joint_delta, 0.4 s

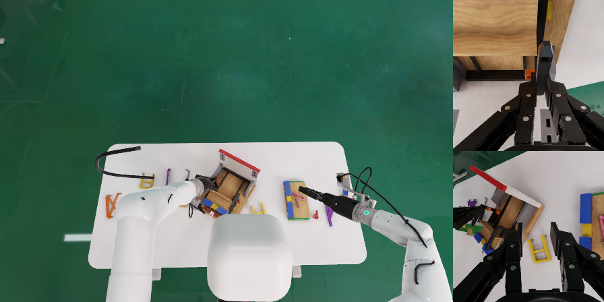R joints -88 26 106 47 -35 -62 52, 534 -298 244, 54 59 -60, 15 -77 -62, 32. L joints 58 -87 -18 -61 -177 -2 -58, 618 66 100, 49 -26 -83, 47 88 1, 10. Camera 75 8 1393, 47 1 -88, 4 -100 1

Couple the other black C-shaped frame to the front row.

R500500500500500500500501 L488508503470501512501490
